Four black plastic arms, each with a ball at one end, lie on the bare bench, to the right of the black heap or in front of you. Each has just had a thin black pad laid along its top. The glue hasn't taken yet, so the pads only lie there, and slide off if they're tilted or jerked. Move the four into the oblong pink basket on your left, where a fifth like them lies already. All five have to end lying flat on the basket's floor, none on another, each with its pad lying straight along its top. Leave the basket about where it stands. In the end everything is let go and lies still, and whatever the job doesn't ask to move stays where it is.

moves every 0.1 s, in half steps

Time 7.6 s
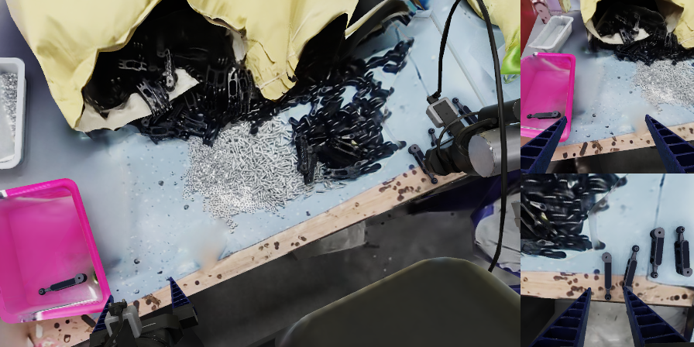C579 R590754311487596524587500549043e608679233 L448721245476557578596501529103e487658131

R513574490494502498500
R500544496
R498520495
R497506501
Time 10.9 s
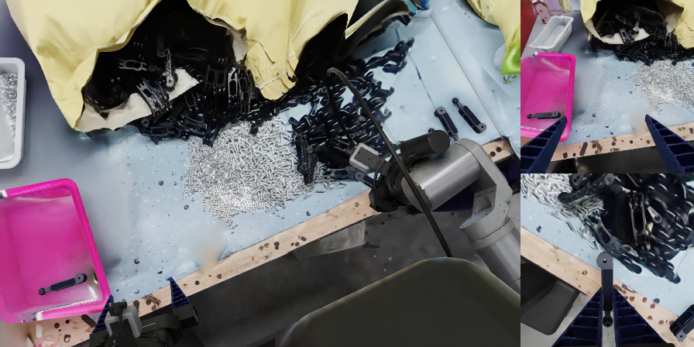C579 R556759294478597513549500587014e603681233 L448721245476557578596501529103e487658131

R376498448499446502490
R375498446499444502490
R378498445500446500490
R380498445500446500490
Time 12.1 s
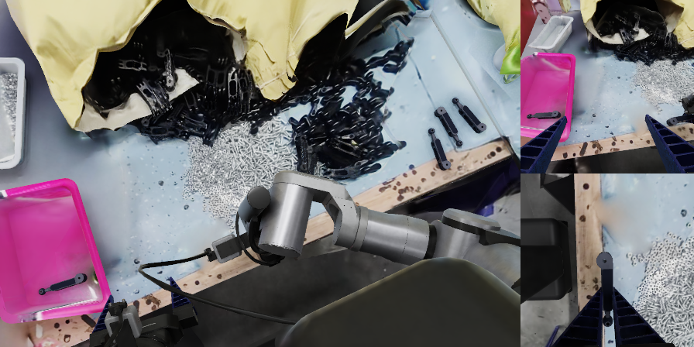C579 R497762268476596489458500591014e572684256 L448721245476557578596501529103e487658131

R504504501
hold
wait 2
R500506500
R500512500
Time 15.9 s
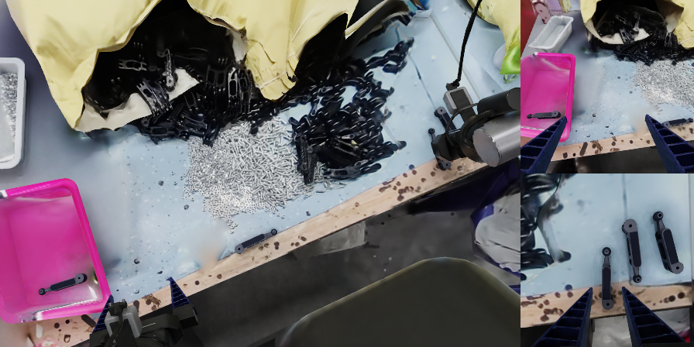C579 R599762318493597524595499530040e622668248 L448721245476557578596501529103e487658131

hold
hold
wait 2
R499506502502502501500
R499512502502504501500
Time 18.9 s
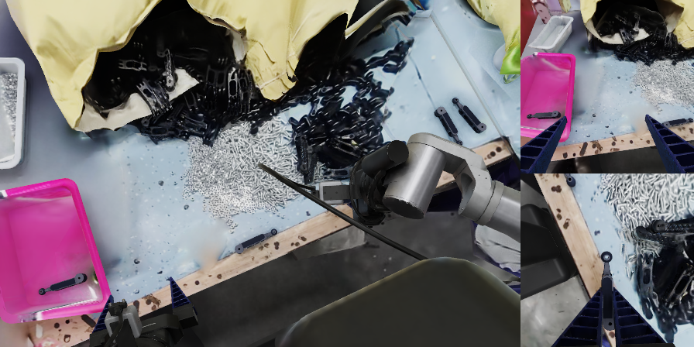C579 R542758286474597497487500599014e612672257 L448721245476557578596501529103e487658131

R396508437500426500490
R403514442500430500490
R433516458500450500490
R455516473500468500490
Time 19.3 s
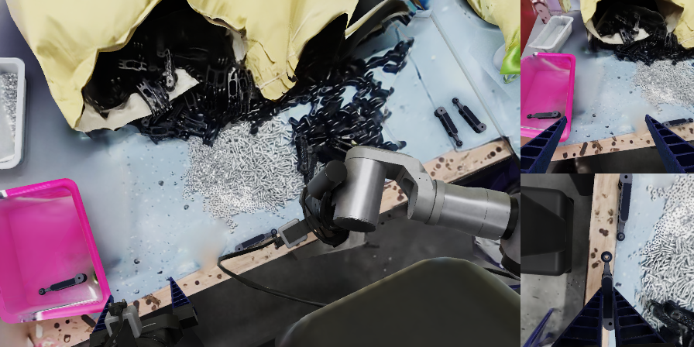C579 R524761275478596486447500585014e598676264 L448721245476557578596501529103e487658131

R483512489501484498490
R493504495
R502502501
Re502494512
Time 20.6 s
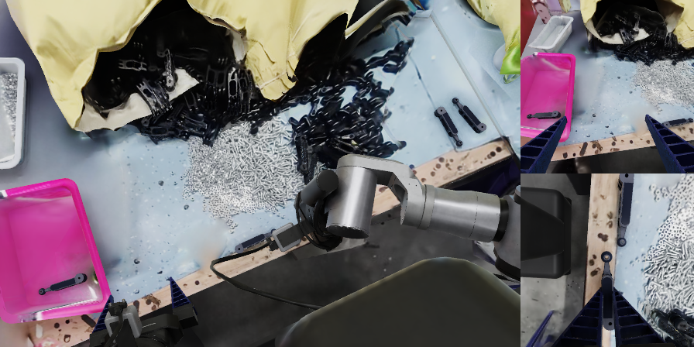C579 R523766274477597488453499588014e596677263 L448721245476557578596501529103e486658131

R505540493498520499490
R501534496498506499490
R498520499500502500504 Le486498497
R500510500 Le484498496
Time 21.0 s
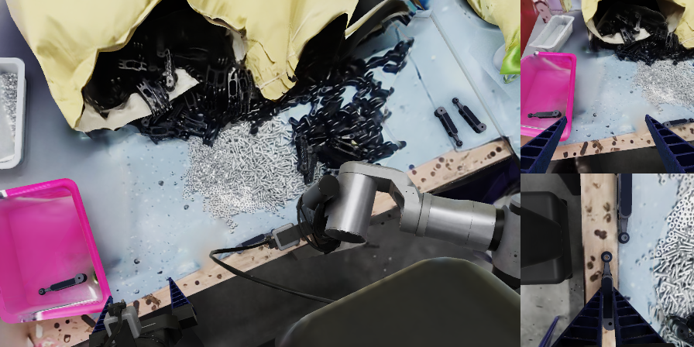C579 R524771274477597489458500591014e595679261 L448721244476558578596501529103e485658131

R498504499500500500514
R499504497
R497498497500500500505 L506500502498504499500
R496494499 L509500506496508499500
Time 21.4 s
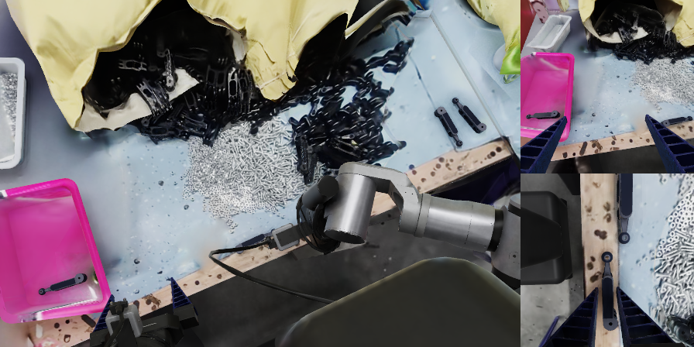C579 R524772274477597489458500591025e596678261 L449721245478558578596501527103e482659131

R500468500 L532500517488526497500
R503444503499502502500 L552500525482540497500
R522438522499514502500 L569506538474556500490
R543444532500524500500 L580518543469568503490
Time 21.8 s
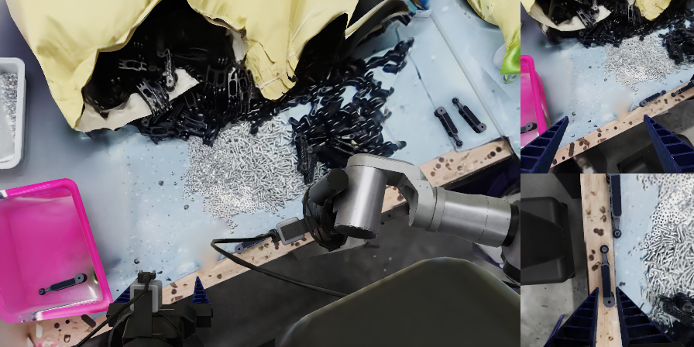C579 R527761276476597491465500593024e601676261 L462724250505572569600499493097e461664139

R574468553502538501500 L581542550471572508478
R591488564501550503500 L579572549470570512483
R605498572500556500500 L578592546469570518476
R604498574500556500500 L576598548472570521483
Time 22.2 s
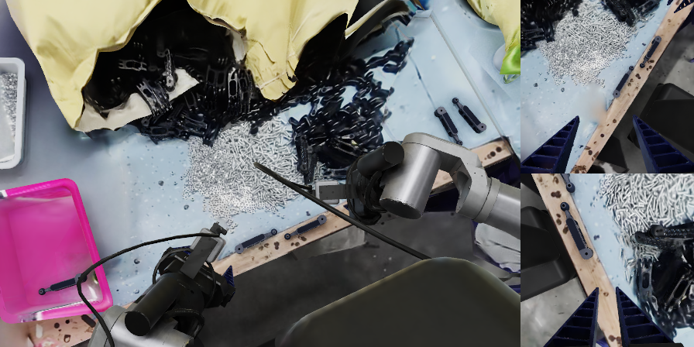C579 R546758289474596500500500600024e614670258 L481739259529586541581500442067e442676170

R608500575500556500506 L577602544473568524475
R610502576499556497506 L571602543476566527482
R610502576501556498508 L556588533481552525487
R609500578500558500505e519490480 L537574526487538523495
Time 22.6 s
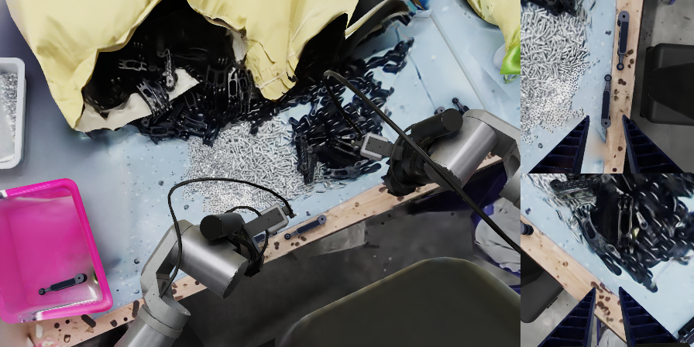C579 R568758305476597510540500592033e622665254 L497758267528595514547499412044e448681200

R612500575500558500506e512494486 L512548513494520515500
R608500575500558500500 L497522507499506508500
R608504573500556500506 L488510502
R609502578501556498500 L492504503
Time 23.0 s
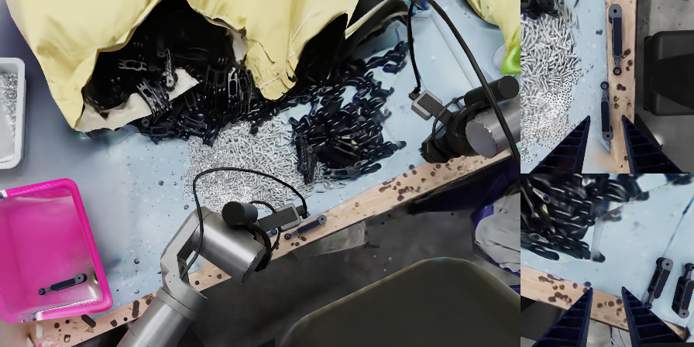C579 R590759320482597519574500568040e623664254 L500762268525596511541499409043e451681207

R597508571501552498500 L488504502e490492509
R584514564502546501500 L488502502e488492508
R553516539499530502500 L486502503
R529512520500516500500 L488502502
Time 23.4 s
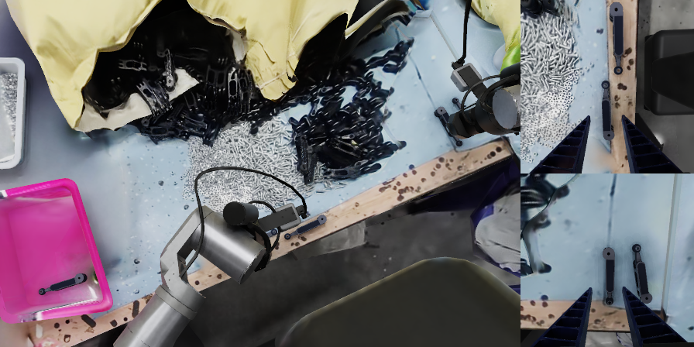C579 R606761331489597523589500545041e620664259 L499762268524596511541500409043e450680207

R507506509500506500500 L491502501
R502502505 L494502500
hold
hold
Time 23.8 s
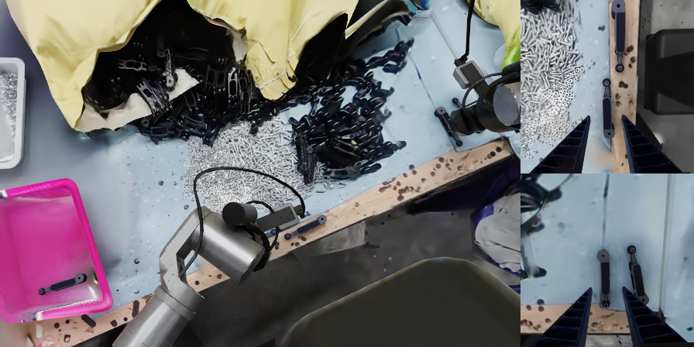C579 R606762332489597523590499544041e620664260 L498762268524597511542500409043e450680207

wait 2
R496506499 L500506500
R498512499 L499512497
R498528499500500500491 L500528496498500499489
R500540500502500501491 L500542496498500499489
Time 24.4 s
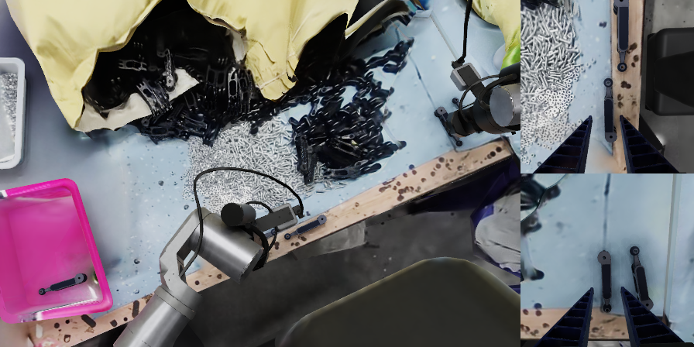C579 R606766332489597524590500544035e618666261 L498766269524597511542500409035e451681207

R499540497500500500488 L500544494498500499487
R501534498498502499492 L500538496499500502492
R499520502500500500488 L501522496499500502488
R503508499500500500491 L503510497498502499491
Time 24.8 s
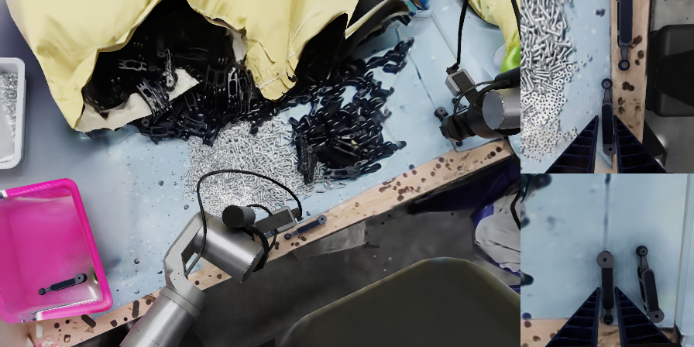C579 R606771332489597523590500544021e614668262 L498772268523597511542500409022e453681208

R502502501500500500488 L503504499501500498487e493494508
R500502500500500500492 L502502501500500500491
R497502501500500500486 L500502500500502500486
R498504499500500500486 L501502498500500500486
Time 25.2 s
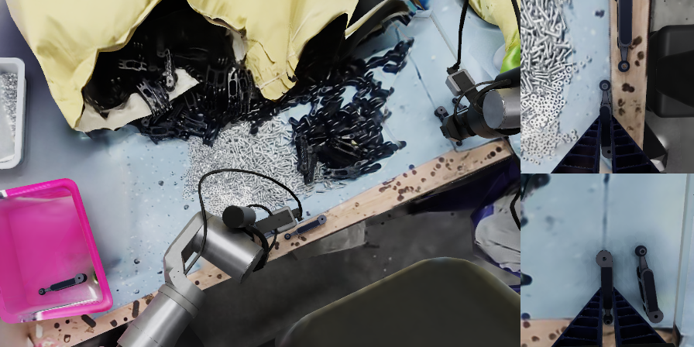C579 R606772332489597523590500544014e614668262 L498773268524597511541500409013e452680209

R498494499500500500487 L499494497500500500487
R496486499 L499488497
R483458489500492500490 L480458501500492500490
R473436483503486499490 L462430502500484500490
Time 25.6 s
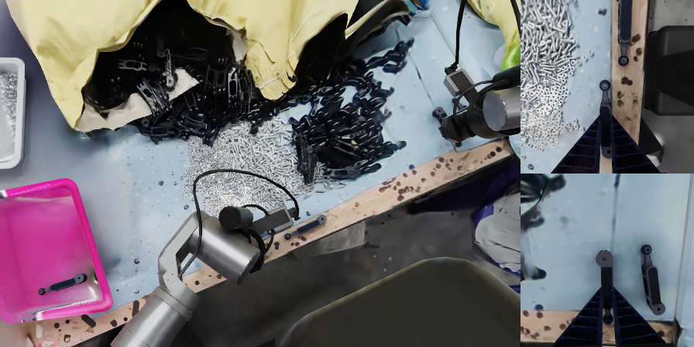C579 R603766330488597522589500546014e617666260 L495767267522597511545500411013e448679207

R440440467503474499490 L427412510501470498490
R412454450500464500490 L403406511501460498490
R393478440499458502490 L382404511502454501490
R392492437500458500490 L380404510503452499490
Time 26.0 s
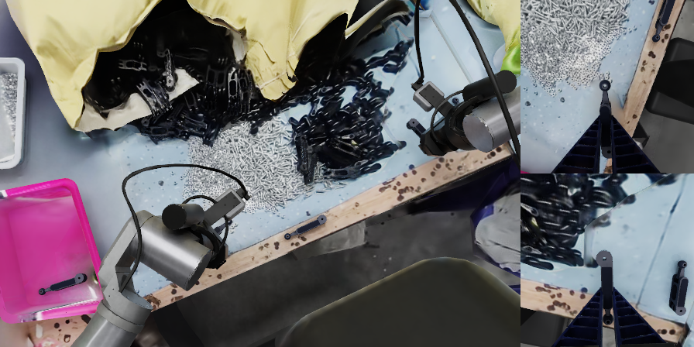C579 R585758320483597519574500568014e621665255 L473748269518597517570499429013e435674200

R387500431500456500490 L373428512503452499490
R385500432500456500490e475526486 L373450512502450501490
R385500432500456500490e469530492 L372476507500450500490
R382496435501458503490 L372490507502450501490
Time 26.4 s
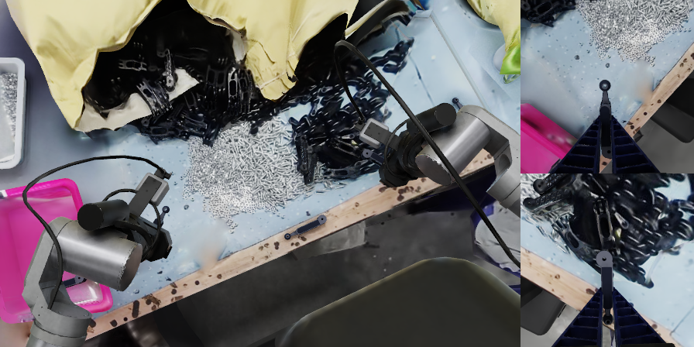C579 R565759307479597513552500585014e617670253 L450739271512597523589500454013e427669194

R384498434499456502490 L367500505500448500490
R384498434499456502490 L370500506500450500490
R385498437502456501490 L369508506500448500490
R386498435500456500490 L371514505500448500490
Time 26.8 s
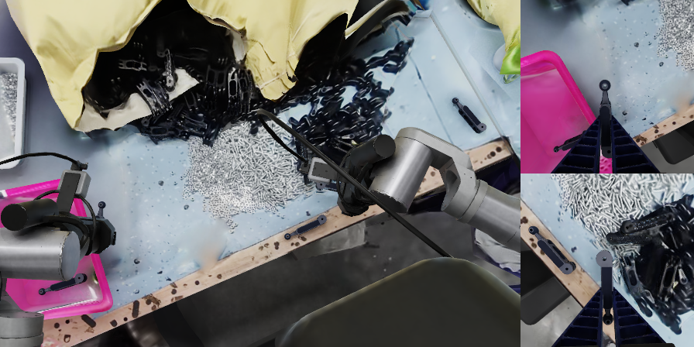C579 R541759294475597506523500597014e608675255 L423740272503597526600500490013e424666191

R386498435500456500490 L376540504500452500490
R387500438500456500490 L381564506500456500490
R390500437500456500490 L418578500498466499490
R392500437502458501490e410518509 L446576500498478499490
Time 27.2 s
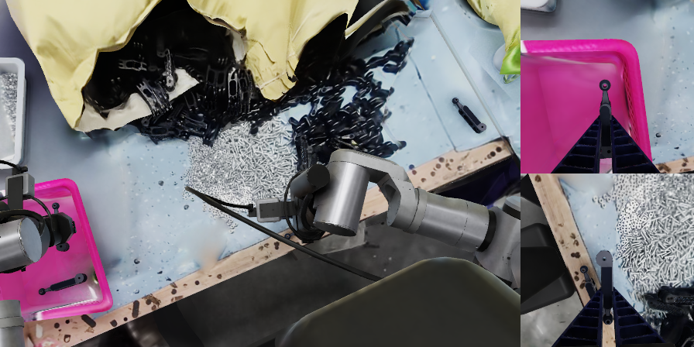C579 R514758278474597497487500599014e590680260 L398753273494596526597500522013e426666199

R393506438500458500490e407514506 L478552500498490499490
R395510439500460500490 L493526497
R419516455501468498490 L501510503
R441520465501476498490
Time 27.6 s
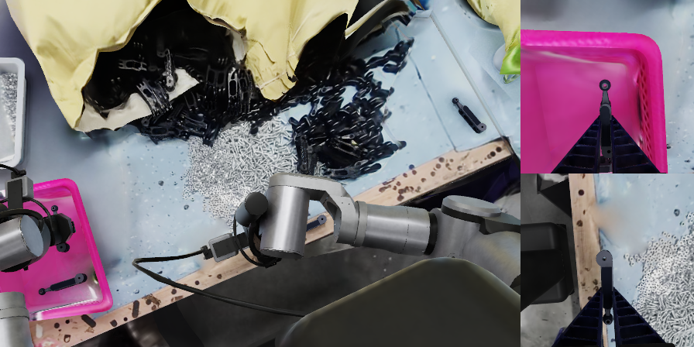C579 R494761267476597490461500592014e572682261 L396758273493597525597500526013e428667203

R472514484501488498490
R490506494e489490522
Re500490522
R502502505
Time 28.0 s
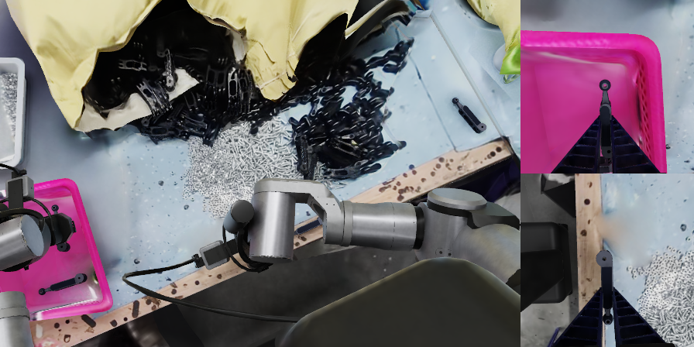C579 R491762265477597489458500591014e568680263 L396758273493597525597500525013e428667203

hold
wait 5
R500506500 L498504499
R500512500 L496510499
R500526500 L496526499
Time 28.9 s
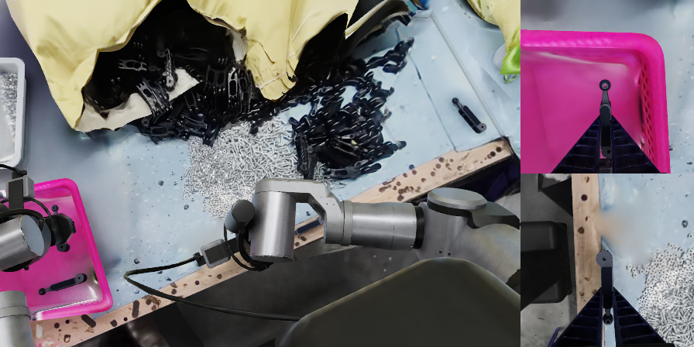C579 R492764266477597490458500591014e568680263 L396760273493597525597501525013e428667204

R499538497e491496505 L498540499
R501540496e491494507 L501540498
R503534499 L499534497
R501520498500498500504 L498520499501498498504
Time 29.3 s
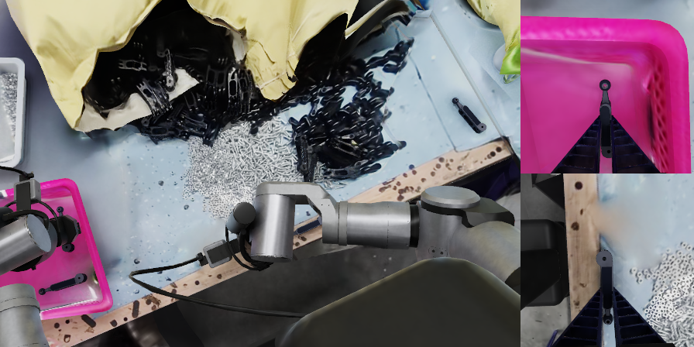C579 R492771266477597490458500591014e567680264 L396767273493597525597500525013e431668208

R498508495 L501508498
R498502495498500499514 L500502500500498500514
R498502495e496492516
R497496497499500502505e499490519 L500498500500500500506
